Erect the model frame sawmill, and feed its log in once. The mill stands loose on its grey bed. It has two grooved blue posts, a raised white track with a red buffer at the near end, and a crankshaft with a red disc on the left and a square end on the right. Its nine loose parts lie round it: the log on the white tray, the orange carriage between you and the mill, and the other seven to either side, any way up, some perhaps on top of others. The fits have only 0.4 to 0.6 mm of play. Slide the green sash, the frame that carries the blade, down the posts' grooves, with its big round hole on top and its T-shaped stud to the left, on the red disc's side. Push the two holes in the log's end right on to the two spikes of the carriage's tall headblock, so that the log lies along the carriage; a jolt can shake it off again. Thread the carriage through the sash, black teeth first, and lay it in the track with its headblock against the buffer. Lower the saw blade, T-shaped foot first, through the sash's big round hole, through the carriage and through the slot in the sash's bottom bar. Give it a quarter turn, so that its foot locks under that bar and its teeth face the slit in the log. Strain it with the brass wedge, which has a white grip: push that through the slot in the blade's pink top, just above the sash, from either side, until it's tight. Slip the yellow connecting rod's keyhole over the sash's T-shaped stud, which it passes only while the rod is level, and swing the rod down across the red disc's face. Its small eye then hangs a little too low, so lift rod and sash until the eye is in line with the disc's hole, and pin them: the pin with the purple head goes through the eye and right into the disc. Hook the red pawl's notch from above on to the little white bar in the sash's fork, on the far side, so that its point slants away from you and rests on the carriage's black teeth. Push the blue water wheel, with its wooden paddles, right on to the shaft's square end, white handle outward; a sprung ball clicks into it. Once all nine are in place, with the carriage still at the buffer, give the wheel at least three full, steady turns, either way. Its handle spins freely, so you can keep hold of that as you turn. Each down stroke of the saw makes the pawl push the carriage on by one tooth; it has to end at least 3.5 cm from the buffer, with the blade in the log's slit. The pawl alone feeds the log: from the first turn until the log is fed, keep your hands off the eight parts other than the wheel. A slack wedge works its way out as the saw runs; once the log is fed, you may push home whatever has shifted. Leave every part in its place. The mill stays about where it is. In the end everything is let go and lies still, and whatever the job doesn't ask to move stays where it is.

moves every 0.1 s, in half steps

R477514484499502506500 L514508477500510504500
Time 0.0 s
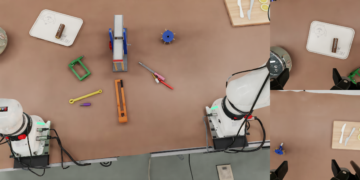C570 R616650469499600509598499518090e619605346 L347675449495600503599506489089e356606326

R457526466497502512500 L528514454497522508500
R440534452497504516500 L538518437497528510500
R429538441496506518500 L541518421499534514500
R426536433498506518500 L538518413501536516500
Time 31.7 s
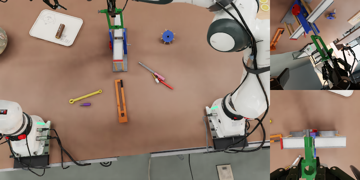C570 R473690415500600500499500600029e574624352 L428679424584542464553453571089e359612337

hold
hold
hold
hold
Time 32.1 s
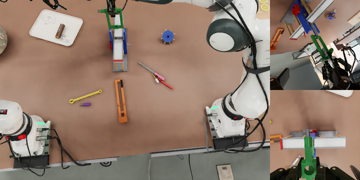C570 R473690415500600500499500600029e574624352 L428679424584542464553453571089e359612337

hold
hold
R502500496
R502500496
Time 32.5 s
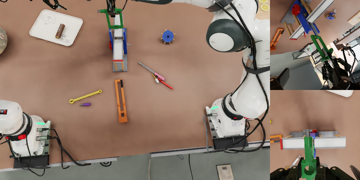C570 R473690415500600500499500600029e574624352 L428679424584542464553453571089e359612337

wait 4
R502506500
R502514500
R504520498
R504526498502502500490
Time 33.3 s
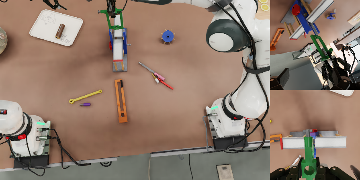C570 R473690415501600499499501600029e574624352 L428679424584542464553453571089e359612337

R504524498
R502520498
R502514498
R502510498
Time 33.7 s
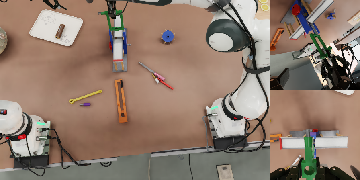C570 R473692415501600499499501600029e574624352 L428679424584542464553453571089e359612337

R502510498
R504508498
R506504497
R508500497
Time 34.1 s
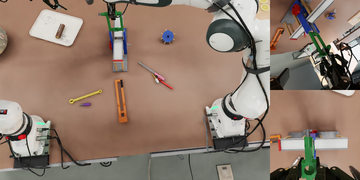C570 R473694415500600500499500600029e574624352 L428679424584542464553453571089e359612337

R506496499
R504498498
hold
R500504502
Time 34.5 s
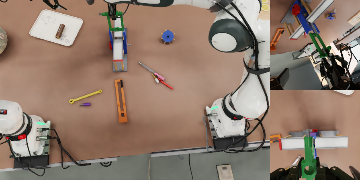C570 R474694414500600500500500600029e575623351 L428679424584542464553453571089e359612337

R498506504
R498506504
R498506504
R498506504
R498508504
R498510504
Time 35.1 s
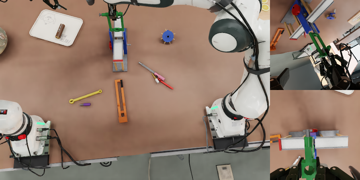C570 R474694414500600500500500600029e575622351 L428679424584542464553453571089e359612337

R498510504
R498510504
R498510504
R498510504
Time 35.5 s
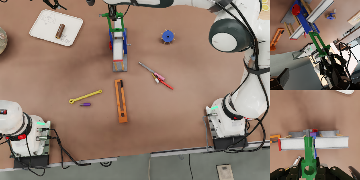C570 R474695414500600501500499600029e575622351 L428679424584542464553453571089e359612337

R498512504
R498512504
R498512502
R498510502
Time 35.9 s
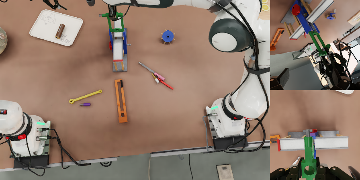C570 R474696414500600501500499600029e575622351 L428679424584542464553453571089e359612337

R498508502
R498506502
R498506502
R498506502
R498504500
hold
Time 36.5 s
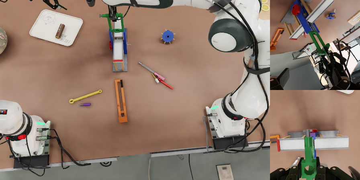C570 R474697415500600501500499600029e575623351 L428679424584542464553453571089e359612337

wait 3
R498518500
R498538500
R500556500
R500568500
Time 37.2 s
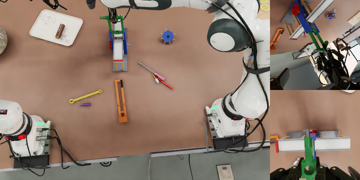C570 R474700415501600500500500600029e575624351 L428679424584542464553453571089e359612337

R502570500
R502568500
R502572498
R502570500
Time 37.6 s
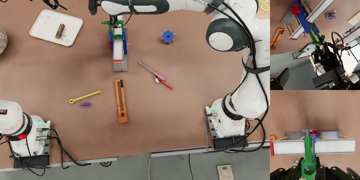C570 R474709415501600500500500600029e574624352 L428679424584542464553453571089e359612337

R502558500
R502548500
R502536500
R502530500
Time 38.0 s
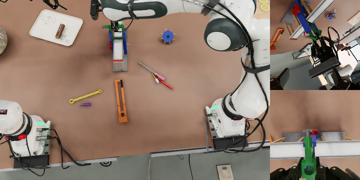C570 R474718415501600500499500600029e573626353 L428679424584542464553453571089e359612337

R502522500
R502518500
R502514500
R502514500
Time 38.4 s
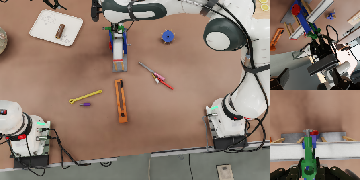C570 R474721415501600500499500600029e573626354 L428679424584542464553453571089e359612337

R502514500
R502516500
R502516500
R502512500
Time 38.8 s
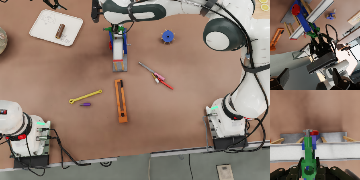C570 R474722415501600500499500600029e573627354 L428679424584542464553453571089e359612337

R502508500
R502506500
R502504500
hold
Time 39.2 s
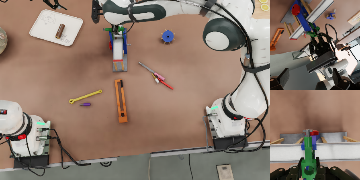C570 R474723414501600500500500600029e573627354 L428679424584542464553453571089e359612337

hold
hold
R502502500502500502514
R502502500502500502514
R502502500500500502514
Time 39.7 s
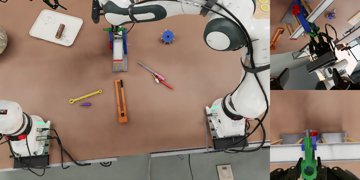C570 R473723414500600501500499600038e573626354 L428679424584542464553453571089e359612337

R504500500500500500509
R506496501
R504492500
R504492500
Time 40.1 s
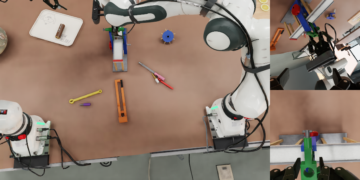C570 R473724415499600501500499600043e573626354 L428679424584542464553453571089e359612337

R504492500
R504494498
R504496498
R502498496
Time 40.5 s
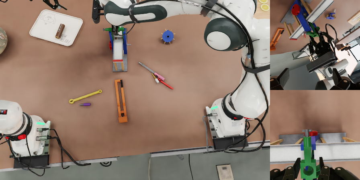C570 R474723415499600501500499600043e574626354 L428679424584542464553453571089e359612337

hold
hold
R498472500 L485522511507510509467
R498442500 L470544519515520517467
